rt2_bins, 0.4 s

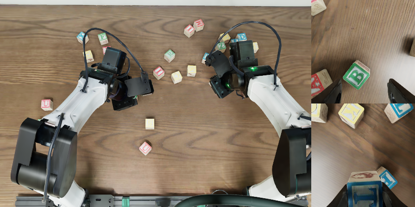R 386 -179 96, 35 18 -92, 56 -83 5, 30. L 338 99 81, 17 -34 -92, -97 -25 -8, 47. Camera 24 36 911, 33 -2 -94, 0 -100 2

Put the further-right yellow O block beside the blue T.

0 103 166 129 127 128 174 195 156 148 128 128 132 168 128
